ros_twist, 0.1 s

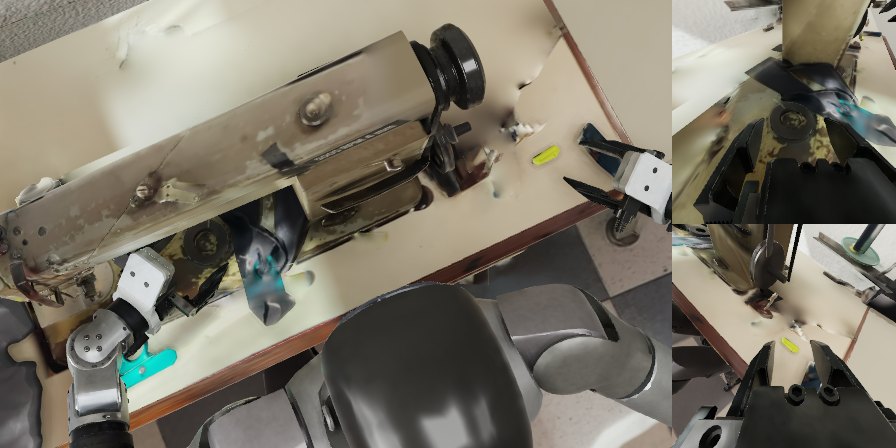R 150 -300 65, 70 51 -50, 68 -69 26, 40. L 226 153 17, 45 -80 -40, -87 -50 1, 69. Camera 30 52 912, 18 -7 -98, -36 -93 0

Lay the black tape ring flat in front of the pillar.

right_twist: {linear: {x: 0.000, y: 0.000, z: 0.000}, angular: {x: 0.00, y: 0.00, z: 0.00}}
right_gripper: {position: 0.041}
left_twist: {linear: {x: 0.000, y: 0.000, z: 0.000}, angular: {x: 0.00, y: 0.00, z: 0.00}}
left_gripper: {position: 0.069}
